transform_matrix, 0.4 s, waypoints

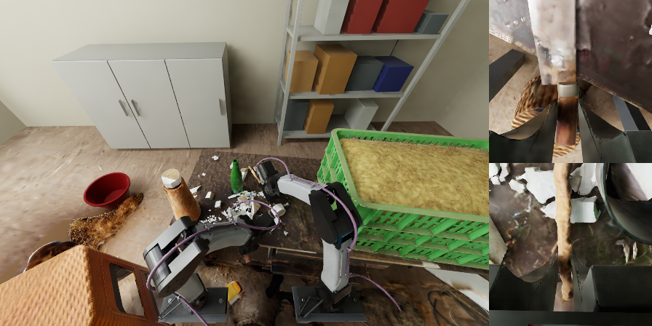R 393 -72 37, 45 2 -89, 38 -91 17, 14. L 173 58 10, 33 16 -93, 36 -93 -3, 20. Camera -106 49 802, 70 1 -71, 0 -100 -1
right matrix: 0.811 0.375 0.448 0.393 0.410 -0.912 0.021 -0.072 0.417 0.167 -0.894 0.037; gripper: 0.014
left matrix: 0.874 0.358 0.329 0.173 0.322 -0.933 0.160 0.058 0.364 -0.034 -0.931 0.010; gripper: 0.020

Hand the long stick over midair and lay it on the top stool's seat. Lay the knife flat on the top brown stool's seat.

right matrix: 0.819 0.379 0.432 0.391 0.414 -0.910 0.013 -0.072 0.398 0.168 -0.902 0.047; gripper: 0.000
left matrix: 0.872 0.359 0.334 0.148 0.328 -0.933 0.147 0.044 0.364 -0.018 -0.931 0.024; gripper: 0.000
